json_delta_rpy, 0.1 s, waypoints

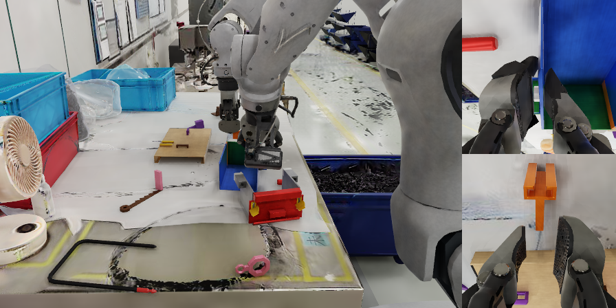R 427 -255 49, -5 1 -100, 13 99 0, 23. L 373 -9 55, -4 -28 -96, 99 -14 0, 3. Camera 447 791 400, -2 -93 -38, -100 2 0

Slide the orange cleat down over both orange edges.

{"right": {"position": {"x": -0.3, "y": 0.0, "z": -5.8}, "grip": 0.18}, "left": {"position": {"x": 0.9, "y": 0.3, "z": 0.1}, "rotation": {"roll": -0.3, "pitch": -0.2, "yaw": 0.0}, "grip": 0.00}}
